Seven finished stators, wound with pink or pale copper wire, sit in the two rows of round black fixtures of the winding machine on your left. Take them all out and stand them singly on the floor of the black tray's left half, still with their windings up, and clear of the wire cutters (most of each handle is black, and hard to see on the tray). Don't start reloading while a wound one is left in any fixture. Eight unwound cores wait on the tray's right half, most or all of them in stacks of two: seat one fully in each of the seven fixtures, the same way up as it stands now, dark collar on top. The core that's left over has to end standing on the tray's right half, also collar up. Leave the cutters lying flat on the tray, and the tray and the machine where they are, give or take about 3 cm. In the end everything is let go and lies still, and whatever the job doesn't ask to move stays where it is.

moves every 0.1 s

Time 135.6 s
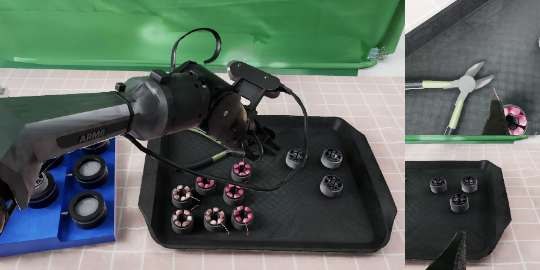C547 R581597292497531595600499503100 L528607346537583541574500433046

L585511478500517502500
L578511479500516502500
L572510480500516501500
L557513482499513501500
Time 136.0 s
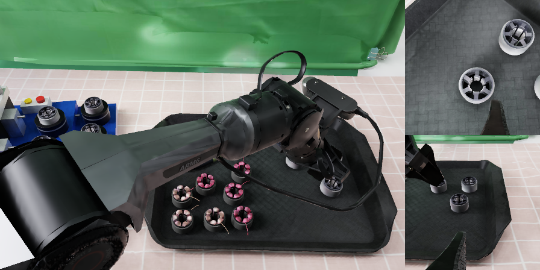C547 R581597292497531595600499503100 L553611342543584535561501421046

L546515484499511501500
L527516488499507501500
L514515491499504501500
L506508494
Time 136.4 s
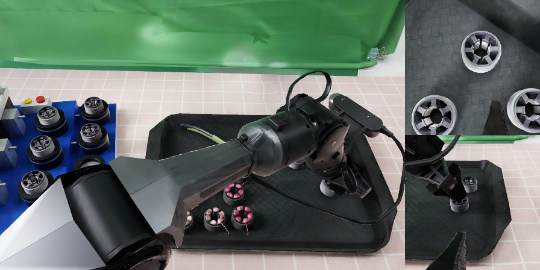C547 R581597292497531595600499503100 L562617339544585530556501417046

L504502495
L505497496
L505496496
L505496496
L504497496
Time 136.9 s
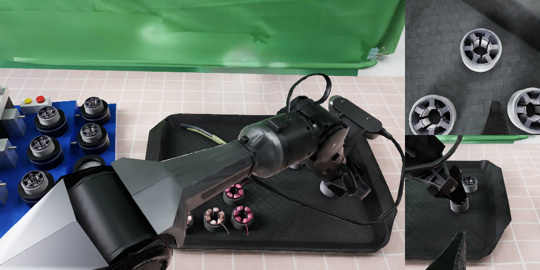C547 R581597292497531595600499503100 L562618339544585530556501417046

L504497496
L503498496
L502498498
L501498499
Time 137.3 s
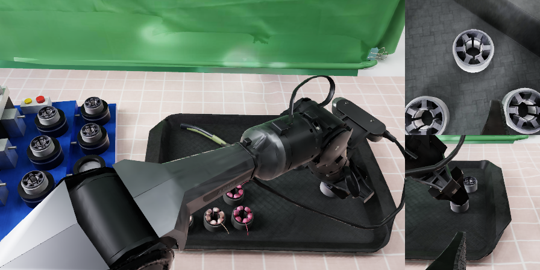C547 R581597292497531595600499503100 L563618338544585530555501416046

L500498501
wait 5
L502504501
L503509501
L504515501
L504520501
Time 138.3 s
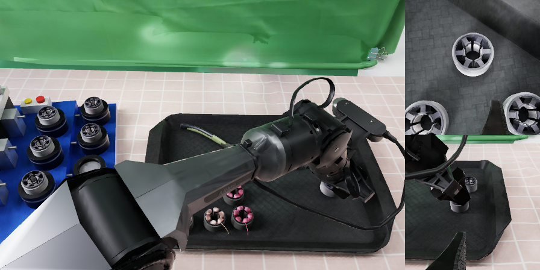C547 R581597292497531595600499503100 L563619339545584531555501416046

L503520500
L502517500
L501511499
L501508499
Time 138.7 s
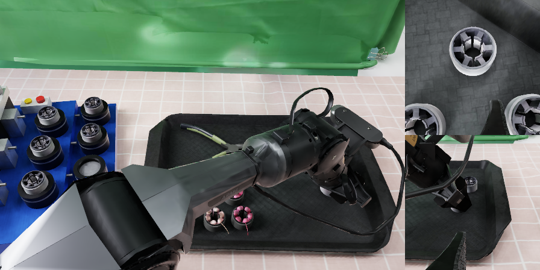C547 R581597292497531595600499503100 L564622339545584530555501416046

L500506499
L500506499
L500506499
L500506499
L500506499
L500504499
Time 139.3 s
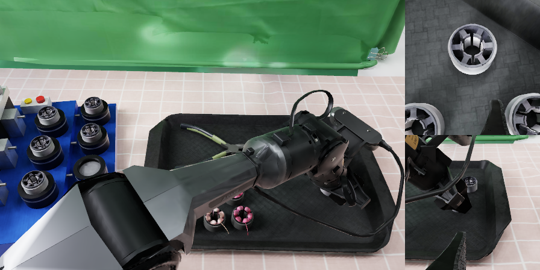C547 R581597292497531595600499503100 L564623339544584530555501416046

hold
hold
hold
L500500500500500500481
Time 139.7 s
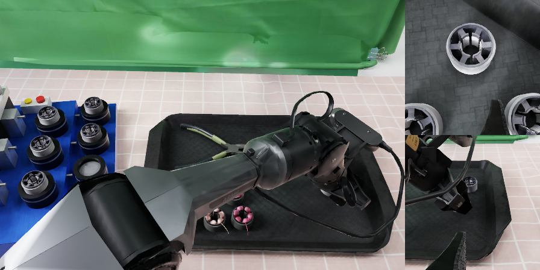C547 R581597292497531595600499503100 L564624339544584530555501416042

L500500500500500500481
L500501500500500500489
L500500500500500500492
L500500500500500500492
L500500500500500500492
L499493500
L499485500
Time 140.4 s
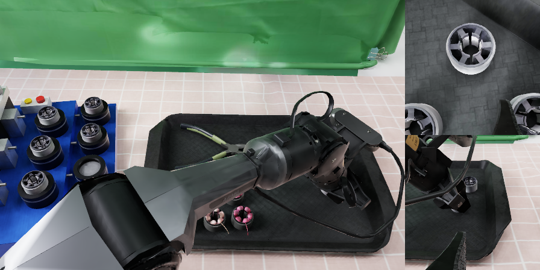C547 R581597292497531595600499503100 L564624339544585530555501416035

L482476501500496500490
L465466501500492500490
L442465504501487499490
L427466509503484498490
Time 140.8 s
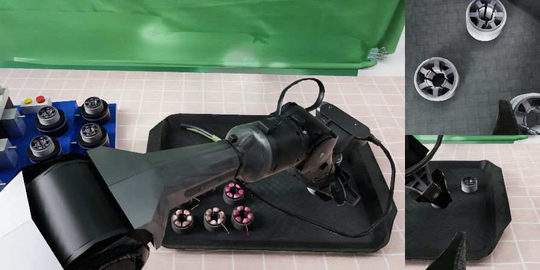C547 R581597292497531595600499503100 L556618336541586530559500419035

L417472512503482497490
L414477512503482498490
L414479510503483498490
L415481509503483498490
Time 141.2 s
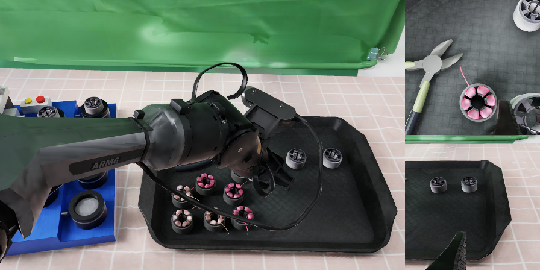C547 R581597292497531595600499503100 L525611338534585540575501434035

L414483508503483498490
L414485508502483498490
L414488507502483498490
L414489506502483499490
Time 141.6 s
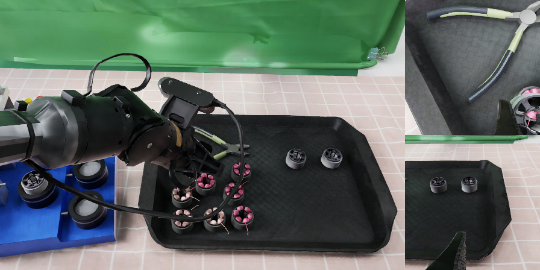C547 R581597292497531595600499503100 L500608339527584546585501447035

L414491505502484499490
L415493505502484499490
L422494504502486499490
L429495503502487499490
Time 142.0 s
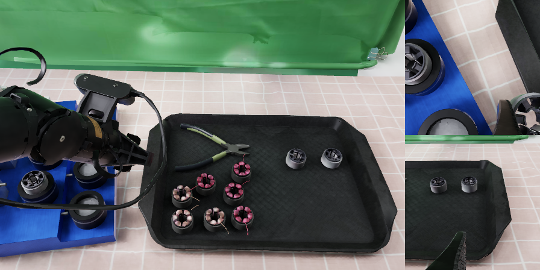C547 R581597292497531595600499503100 L469606341518584551594501466035

L445500502502490499490
L458506501502492500490
L475510501502495500490
L487510501502497500490
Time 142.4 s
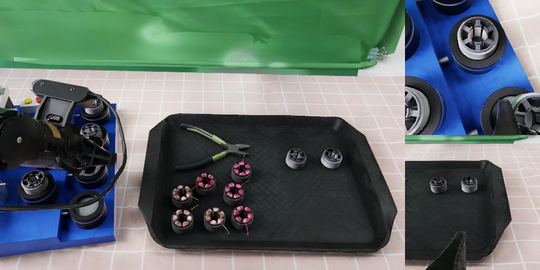C547 R581597292497531595600499503100 L457609341514583553596501473035

L494506501
L496504501
L496503500
L496502499
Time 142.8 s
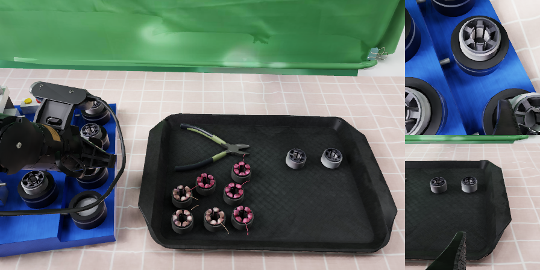C547 R581597292497531595600499503100 L456609341514582555596501473035

L496502499
L496502499
L497502500
L497501500
hold
